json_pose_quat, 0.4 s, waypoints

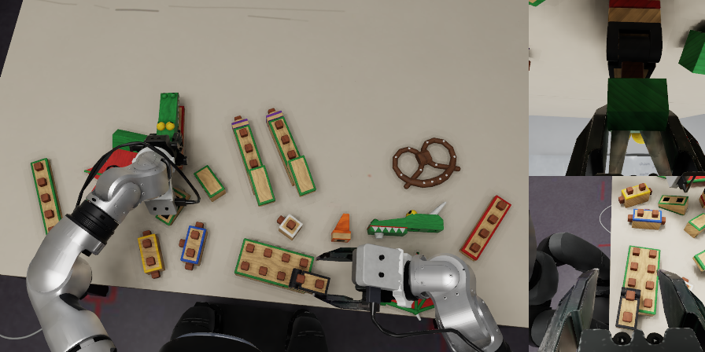R 184 -103 209, 2 84 -55, 100 -2 0, 45. L 420 174 78, 70 6 -71, -11 99 -2, 31. Camera 99 -30 919, 30 3 -95, 9 -100 0
{"right": {"position": [0.184, -0.103, 0.209], "rotation": [0.331, -0.629, -0.616, -0.340], "gripper": 0.045}, "left": {"position": [0.420, 0.174, 0.078], "rotation": [0.378, -0.057, 0.924, 0.010], "gripper": 0.031}}

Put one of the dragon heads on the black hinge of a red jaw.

{"right": {"gripper": 0.046}, "left": {"position": [0.420, 0.173, 0.073], "rotation": [0.377, -0.058, 0.924, 0.006], "gripper": 0.000}}
